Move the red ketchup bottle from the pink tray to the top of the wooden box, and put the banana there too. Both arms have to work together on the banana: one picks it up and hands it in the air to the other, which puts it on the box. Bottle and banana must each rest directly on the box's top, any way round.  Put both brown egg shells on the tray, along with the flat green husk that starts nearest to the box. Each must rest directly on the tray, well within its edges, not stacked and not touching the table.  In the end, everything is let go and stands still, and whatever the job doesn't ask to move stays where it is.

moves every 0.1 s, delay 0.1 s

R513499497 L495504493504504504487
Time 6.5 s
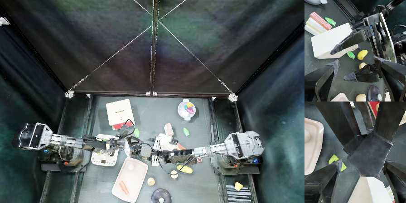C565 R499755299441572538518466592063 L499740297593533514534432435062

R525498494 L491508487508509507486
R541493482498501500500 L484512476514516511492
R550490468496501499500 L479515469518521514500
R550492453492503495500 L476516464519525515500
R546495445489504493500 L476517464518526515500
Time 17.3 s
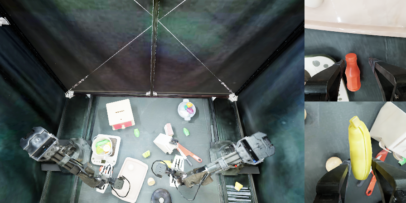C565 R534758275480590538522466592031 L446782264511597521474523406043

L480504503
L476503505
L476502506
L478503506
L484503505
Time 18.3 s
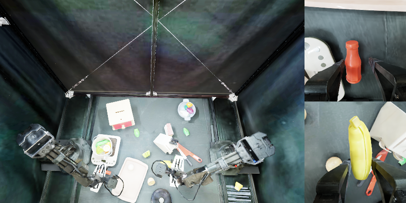C565 R534758275480590538522466592031 L437783265511597521474523406036

L496502503501500501471
L497501502501500501474
L498501501501500501474
L498501501500500501474
L498491499
L498481500
L499476498
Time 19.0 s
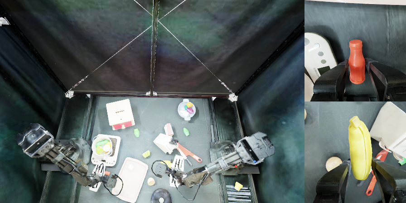C565 R534758275480590538522466592031 L436782266509597522474524406027

L502475495
L505482493
L507489493
L507494494
L507494494
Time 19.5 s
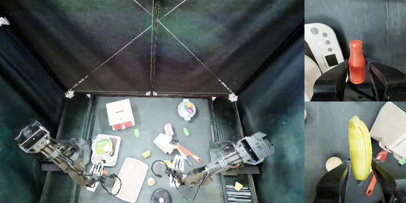C565 R534758275480590538522466592031 L434777266508597523474524406027

L507495494
L507495494
L505496496
L503497498
L502499499
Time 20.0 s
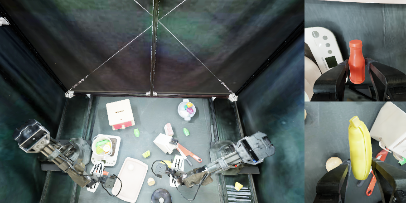C565 R534758275480590538522466592031 L435775265510597522474524406027

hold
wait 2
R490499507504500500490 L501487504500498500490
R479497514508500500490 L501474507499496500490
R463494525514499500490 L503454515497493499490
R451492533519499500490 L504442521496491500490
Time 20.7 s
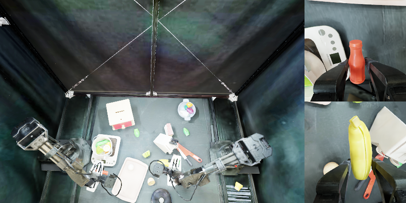C565 R529758278480588544521460589031 L436769266510597521476523406027

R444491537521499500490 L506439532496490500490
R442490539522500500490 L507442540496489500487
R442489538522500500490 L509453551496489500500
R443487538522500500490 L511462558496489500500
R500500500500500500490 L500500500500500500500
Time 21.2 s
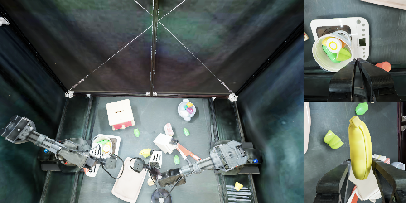C565 R505756293480570569518434573031 L439745283508598516488517402000

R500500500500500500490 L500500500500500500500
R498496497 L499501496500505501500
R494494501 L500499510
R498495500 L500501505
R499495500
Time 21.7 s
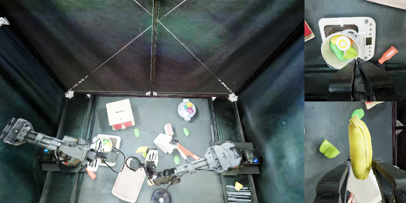C565 R503757295481568571517431571031 L439743285507598516489517402000

R499494500
R499495500 L494507491499506501540
R499496500 L487514482497512501540
R499496500 L472520467495521502536
R499496500 L461522456494528503516
R500497499 L461535457494532504505
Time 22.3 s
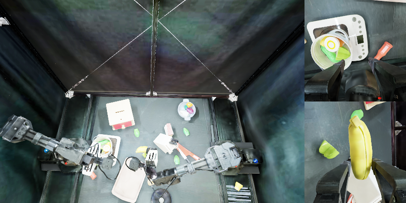C565 R502756295480568571517431570031 L434746278510599510473512405043

R500497499 L466548464494533504500
L474553474495528504500
R500498499 L478551481496524504500
L483541487497518503500
L486532492498513503500
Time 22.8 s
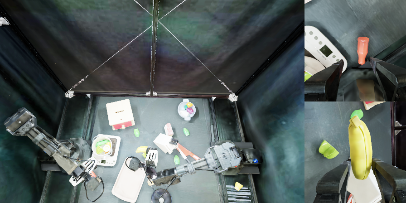C565 R502756295480568571517431570031 L424764263508600496433503426046

L490519497499507502500
L492511501501503502500
L494507502
L494507502
L495507503
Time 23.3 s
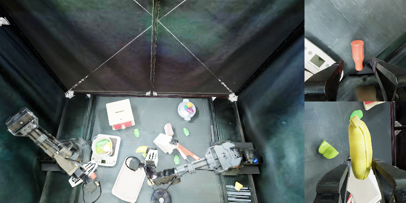C565 R502756295480568571517431570031 L422769261508599494427501432046

L495506503
L495504502
L497502501
L499501501
L499501500
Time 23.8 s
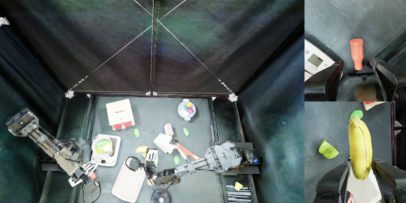C565 R502756295480568571517431570031 L421770262506600495426501433046

L499501501
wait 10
L499511500500498500500
L496523500499495500500
L497531499500497500500
L499533498
L500527498
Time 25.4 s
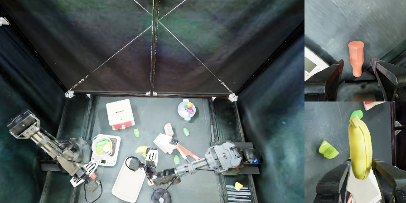C565 R502756295480568571518431570031 L420778262506600495429500429046

L500520499
L500512500
L499505500
hold
hold
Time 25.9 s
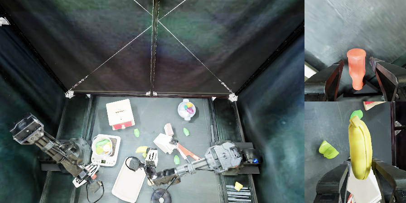C565 R502756295480568571518431570031 L420784261506600495429500429046

hold
hold
L499500501500500500473
L501500500500500500473
L500500500500500500484
L500500500500500500495
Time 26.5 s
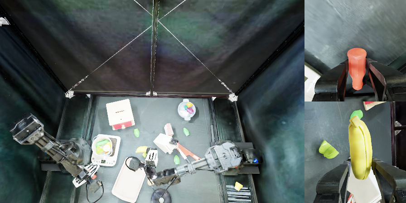C565 R502756295480568571518431570031 L420785261506600495429501430024

L501500500500500500495
L501499499500500500495
L500500500500500500505
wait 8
L500491500
L500482500
L501477499
L503476498
L503483498
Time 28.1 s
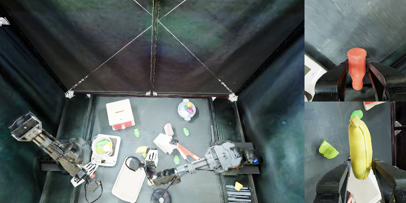C565 R502756295480568571518431570031 L418780262505600496429500430024

L504490497
L504495496
L505496496
L504496496
L505496496
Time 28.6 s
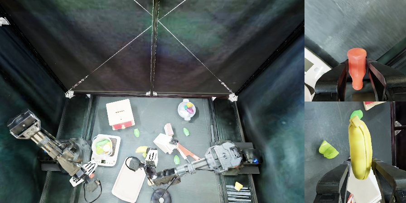C565 R502756295480568571518431570031 L418777262505600496429501430024

L503498498
L502498498
hold
hold
hold
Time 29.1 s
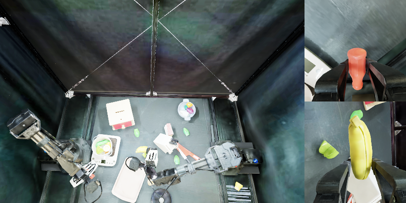C565 R502756295480568571518431570031 L419777262506600495429501430024

hold
R490497506503500500490 L501486504500496500500
R480494513507500501490 L503472509500493500500
R472494519511500500490 L506452517500488500500
R466494523513500500490 L509438523500484500500
R472496522511500500490 L513436534500481500500
R479498518509501500490 L516439542500481500500
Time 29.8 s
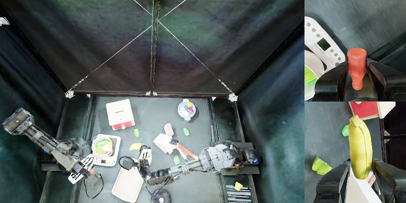C565 R492751299478558578518424562031 L422759268507600496441501419024

R488500511505500500490 L520451554500481500500
R495502506 L522462560500482500500
R498503504 L525476566499481500500
R498503503 L526487569499481500500
R498504503 L527495570499481500500
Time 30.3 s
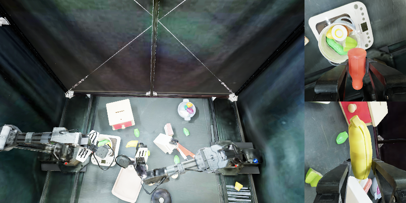C565 R489750302477554581518421558031 L431741293508600498466501406024

R499504504 L528498570500481500500
R499503504 L529500571500482500500
R500502502 L529502571500483499500
L528503572500483499500
L528504571500483499500
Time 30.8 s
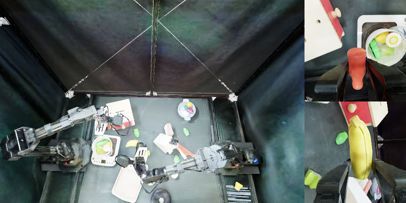C565 R488751303478554581518420558031 L443742325506600500495500400024

L529505571500483499500
L528506571501483498500
L525510564501483498500
L523513557501484498500
L516520540501491499500
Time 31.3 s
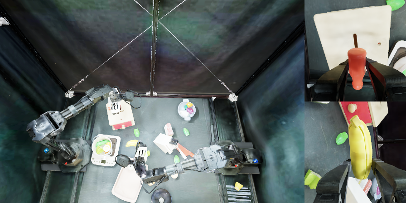C565 R488751303478554581518420558031 L455747355506600501522500402024

L511525525501496499500
L506521512
L504516506
L500507501
L498503499
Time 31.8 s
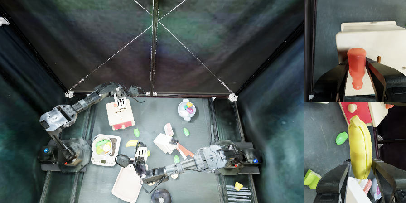C565 R488751303478554581518420558031 L459756364507600502528500404024

L498502498
L497501498
L497501499
L497502498
L497501498500500500523
L497501498500500500523
L497501498500500500515
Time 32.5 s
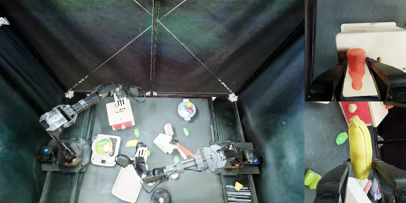C565 R488751303478554581518420558031 L460757364507600502528500404037

L497501499
L497501499
L497501500
L497501500
L496488499
L496476499
L501464484495500499517
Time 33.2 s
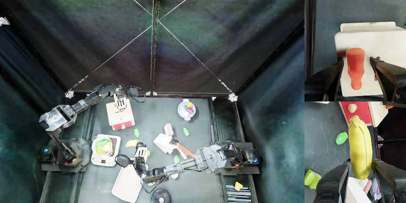C565 R488751303478554581518420558031 L459756364506600501528500404046

L509453471492500495517
L518462451485500492509
L525474437479501491500
L527482430476502490500
L526485428475502490500
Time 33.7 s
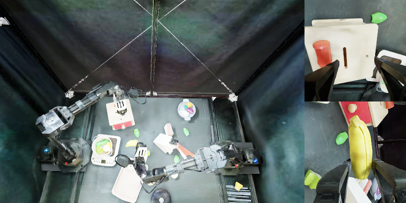C565 R488751303478554581518420558031 L463746347512597479529477407062

L524487427475501490500
L524488427475501491500
L521489433477502491500
L517490441479502492500
L513490456485501494500
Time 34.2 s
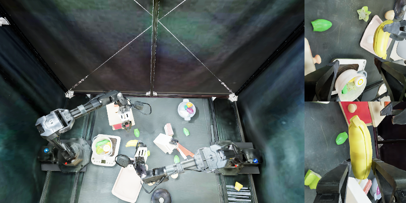C565 R488751303478554581518420558031 L473744319522581446524442422062

L510491467489501495500
L505492479494501496500
L503492488497501497500
L501493493
L500493493
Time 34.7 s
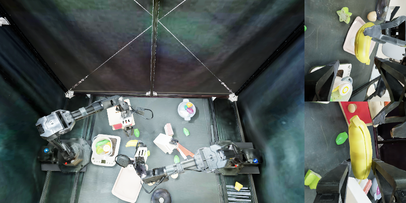C565 R488751303478554581518420558031 L476743310525573437522432430062

L500493494
L500493494
L500495495
L500497496
L500498498
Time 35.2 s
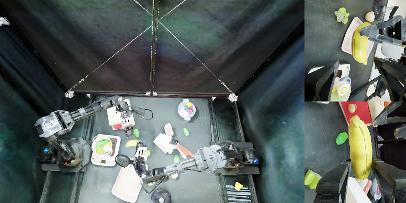C565 R488751303478554581518420558031 L477742309526573437521432430062

hold
hold
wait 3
L500507491
L501513481501500501500
L504519477
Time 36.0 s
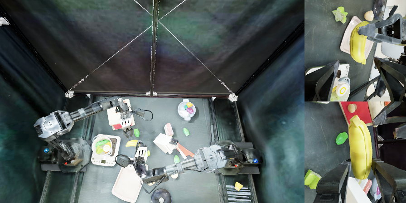C565 R488751303478554581518420558031 L476743307526573436520432430062

L506520478
L506518484
L505515488
L503510494
L502507498
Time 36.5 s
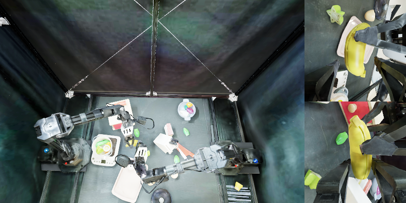C565 R488751303478554581518420558031 L478749299526573437520432429062

L501505500
L500506500
L500505500499500502460
L500504501499500501460
L500501500500500501473
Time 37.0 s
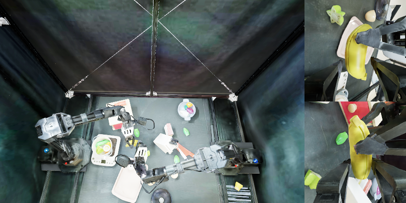C565 R488751303477554581518420558031 L479750299525573437520432429039

L501500500500499500492
L501499500500500500494
L500500500500500500494
L500500499500500500495
R500500500500501500523 L500500500500500500505
R500500501500501500523
R500500500500500500519
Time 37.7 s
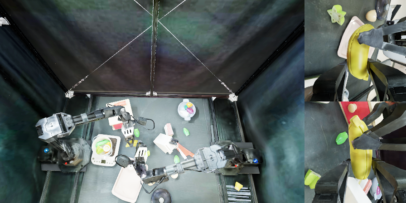C565 R489751303478554581518420557041 L479751299525573437521432429028

R499499499
R499499498
R499498497
R499498498
R499498499
hold
hold
hold
R499498499
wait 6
R503492486 L495499512506497500490
R507484473 L489498524512495499490
R512487457495507505510 L479494542521491498504
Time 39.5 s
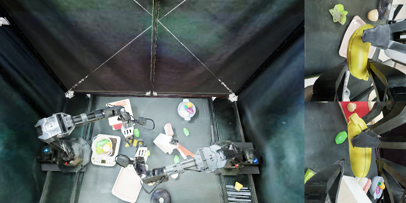C565 R489751302479553582518420557053 L478751300525576440521435427027

R516493449490514511510 L472493555527488498500
R518506451485522516506 L468492562531487498500
R518518455483526517500 L467492564532487498500
R518526459482528516500 L467493564532487498500
R518527460482528517500 L467493564531487498500
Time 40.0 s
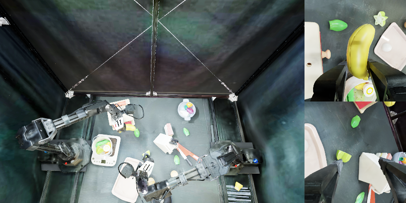C565 R496750281487564576551439561062 L466748324535592481533469411027

R517527459482527517500 L471501557528488499500
R517528457482527517500 L474507550525489499500
R518528457482526516500 L482518534515494500500
R519528457482526516500 L488525522507497500500
R518524461483523515500 L493525512
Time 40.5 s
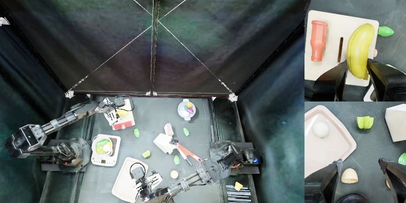C565 R502762263495581558588475542062 L456750344537591518545500411027

R517519465485521514500 L496522507
R513513474488515510500 L498514503
R511509482492511507500 L498508501
R508505491495506503500 L498506502
R506502497498502501500 L498505502
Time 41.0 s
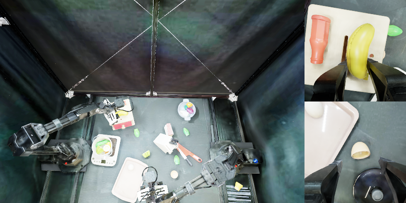C565 R507769250492590544598499519062 L455755346537591520546501411027

R505501500 L498504502
R504500501 L498505501
R504500501 L498503501
R504500500
R503501501
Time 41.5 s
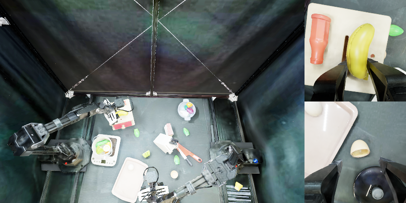C565 R507769249492590543598500518062 L455756346537591520546501411027

R502500500
R502501501
hold
hold
hold
